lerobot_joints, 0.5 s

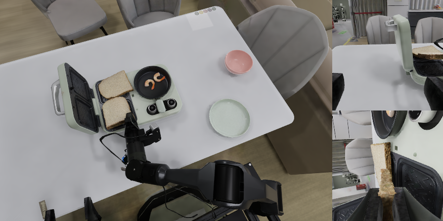R joints 62 127 -88 93 -59 29, 413 56 126, 93 -8 -36, -36 2 -93, 7. L joints -1 0 3 6 4 -5, 184 286 197, 100 -4 -6, -4 -100 -5, 83. Camera 156 19 784, 34 -14 -93, -34 -94 2
{"right_j1.pos": 61.9, "right_j2.pos": 127.0, "right_j3.pos": -88.0, "right_j4.pos": 93.0, "right_j5.pos": -59.3, "right_j6.pos": 29.5, "right_grip.pos": 9, "left_j1.pos": -0.6, "left_j2.pos": -0.3, "left_j3.pos": 3.2, "left_j4.pos": 6.5, "left_j5.pos": 4.5, "left_j6.pos": -4.8, "left_grip.pos": 100}

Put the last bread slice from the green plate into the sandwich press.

{"right_j1.pos": 60.7, "right_j2.pos": 130.1, "right_j3.pos": -88.7, "right_j4.pos": 91.1, "right_j5.pos": -58.4, "right_j6.pos": 32.7, "right_grip.pos": 3, "left_j1.pos": -0.6, "left_j2.pos": -0.3, "left_j3.pos": 3.2, "left_j4.pos": 6.5, "left_j5.pos": 4.5, "left_j6.pos": -4.8, "left_grip.pos": 100}
